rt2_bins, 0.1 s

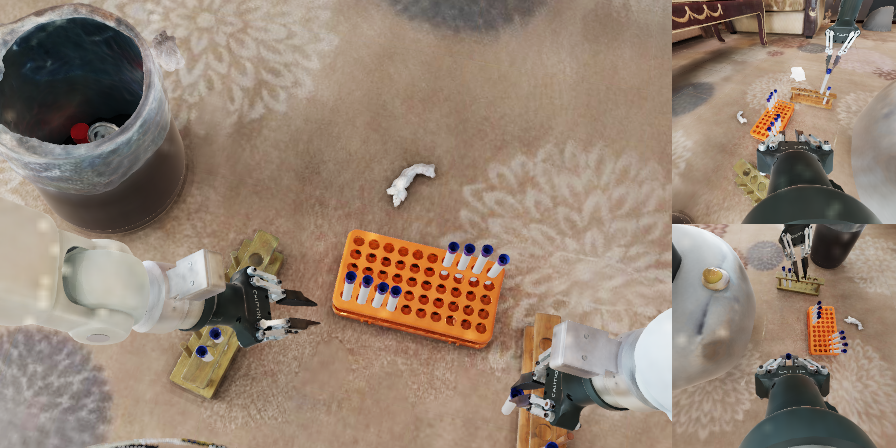R 330 -157 234, -3 34 -94, 100 8 0, 14. L 357 105 205, 33 -62 -71, -89 -46 -1, 24. Camera 87 -15 1212, 36 12 -92, 31 -95 0

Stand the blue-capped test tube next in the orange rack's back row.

0 130 133 128 129 128 128 255 129 127 128 128 128 128 191
